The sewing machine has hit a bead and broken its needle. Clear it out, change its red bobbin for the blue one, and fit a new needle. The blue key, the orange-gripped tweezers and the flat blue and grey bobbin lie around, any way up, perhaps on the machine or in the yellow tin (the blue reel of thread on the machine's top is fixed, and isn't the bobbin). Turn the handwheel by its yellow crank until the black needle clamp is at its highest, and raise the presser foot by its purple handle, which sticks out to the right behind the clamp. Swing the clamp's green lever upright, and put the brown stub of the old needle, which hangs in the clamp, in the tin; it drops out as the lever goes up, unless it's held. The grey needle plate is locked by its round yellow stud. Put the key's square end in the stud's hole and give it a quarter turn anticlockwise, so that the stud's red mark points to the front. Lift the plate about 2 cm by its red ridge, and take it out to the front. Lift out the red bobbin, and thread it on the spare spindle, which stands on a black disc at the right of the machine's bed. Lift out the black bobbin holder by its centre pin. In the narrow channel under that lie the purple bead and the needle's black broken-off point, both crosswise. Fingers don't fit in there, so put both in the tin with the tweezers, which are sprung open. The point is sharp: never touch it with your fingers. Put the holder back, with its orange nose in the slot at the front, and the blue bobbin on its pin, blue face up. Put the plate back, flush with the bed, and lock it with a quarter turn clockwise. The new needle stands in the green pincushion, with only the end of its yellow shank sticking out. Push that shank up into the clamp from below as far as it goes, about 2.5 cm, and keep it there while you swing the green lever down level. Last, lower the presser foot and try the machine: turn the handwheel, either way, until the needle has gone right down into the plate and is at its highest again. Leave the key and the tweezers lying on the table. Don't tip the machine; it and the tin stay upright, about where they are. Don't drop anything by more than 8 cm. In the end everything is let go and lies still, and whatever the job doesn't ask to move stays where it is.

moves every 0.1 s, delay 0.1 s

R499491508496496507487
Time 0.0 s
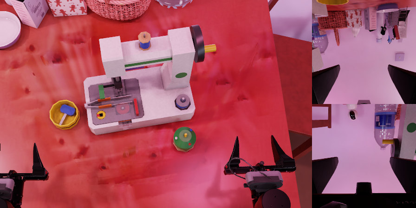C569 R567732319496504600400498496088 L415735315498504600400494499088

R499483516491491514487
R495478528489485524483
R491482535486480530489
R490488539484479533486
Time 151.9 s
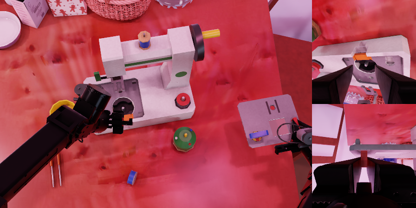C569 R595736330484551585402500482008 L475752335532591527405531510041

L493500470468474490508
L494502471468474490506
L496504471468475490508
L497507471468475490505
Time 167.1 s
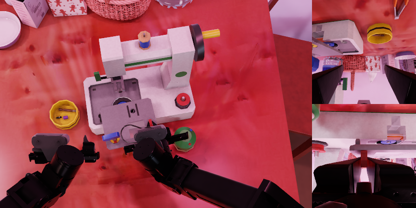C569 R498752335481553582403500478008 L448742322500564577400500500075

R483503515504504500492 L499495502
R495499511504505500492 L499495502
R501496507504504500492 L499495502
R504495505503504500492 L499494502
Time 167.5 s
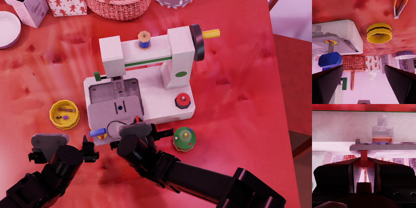C569 R491754338481553583402499478008 L447742322500564577400500500075

R504496504503504500492 L499494502
R505496504503504499492 L498495502
R505497504503504499492 L499496502
R505497504503504499492 L499496502
R505497504503504499492 L498496502
R505497504503504499492 L498496502
R505496504503504499492 L498496502
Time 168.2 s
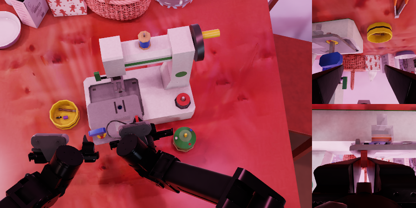C569 R491754339481552583402499479008 L447742322500563578400500500075

R504497503502503500492 L498496502
R502498502 L498496502
R502498501 L499497502
R502498501 L500498501
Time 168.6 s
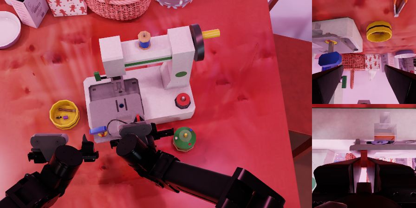C569 R492754339483551584402500481008 L447741322500562578400500500075

R502498501
R502499501
R502499501
R502498501
R502498501
R502498501
R502499501
R502498501
R501499501
hold
R501498501
R501499501
hold
R501499501
R501499501
R501499501
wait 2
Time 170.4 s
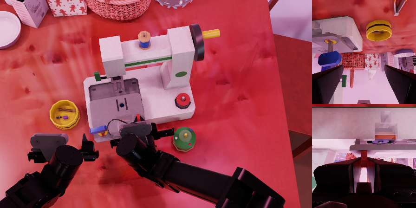C569 R492753339484551585402500482008 L447741323500562579400500499075

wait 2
R499503506
R498507512
R497505519
R495501521
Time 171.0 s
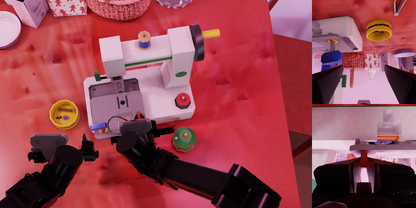C569 R492755343486551585401500483008 L447741323500562579400500499075

R494499522
R494500522
R494503517
R495504513
